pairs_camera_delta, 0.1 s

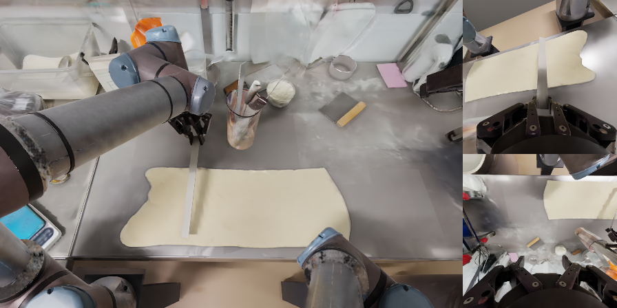R 392 -114 436, -1 -1 100, -100 -1 -1, 87. L -109 -44 749, 18 77 61, -96 -1 30, 28. Camera 753, 1 -46 -89

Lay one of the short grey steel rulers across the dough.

L: position x=-38 y=+54 z=+35 rotation rx=-9.1 ry=-17.3 rz=+2.5 grip=-28
